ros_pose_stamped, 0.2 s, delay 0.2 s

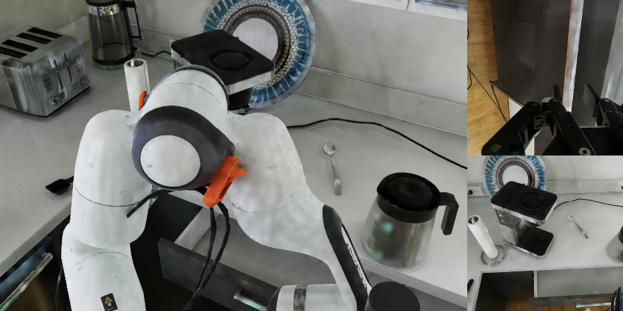R 423 37 -50, 34 59 -73, 36 64 68, 34. Camera 193 -501 909, 4 78 -63, 100 -5 0
pose: {position: {x: 0.4227, y: 0.0371, z: -0.0497}, orientation: {x: 0.237, y: 0.900, z: 0.352, w: 0.098}}
gripper: {position: 0.0339}

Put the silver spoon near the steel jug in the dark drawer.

pose: {position: {x: 0.4245, y: 0.1211, z: 0.0339}, orientation: {x: 0.055, y: 0.942, z: 0.318, w: 0.089}}
gripper: {position: 0.0345}
